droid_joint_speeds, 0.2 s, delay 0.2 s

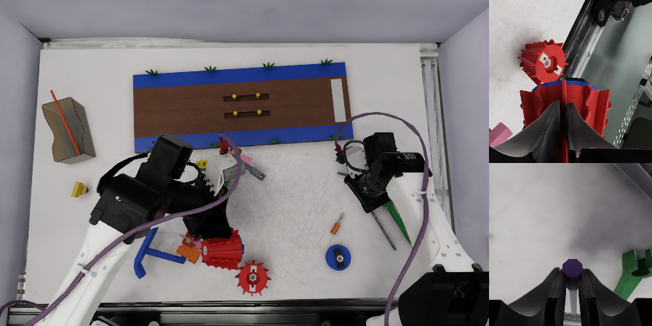R joints 0 118 84 -68 5 -29, 306 -338 31, -18 -9 -98, 50 -87 -1, 12. L joints -27 109 106 -72 51 3, 262 23 227, -22 -76 -61, -51 -44 74, 3. Camera 310 -6 841, 13 -1 -99, 0 -100 1

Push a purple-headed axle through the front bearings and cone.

[0.01, 0.01, 0.00, 0.00, 0.00, 0.01, 1.00, 0.00, 0.00, 0.00, 0.00, 0.00, 0.00, 1.00]
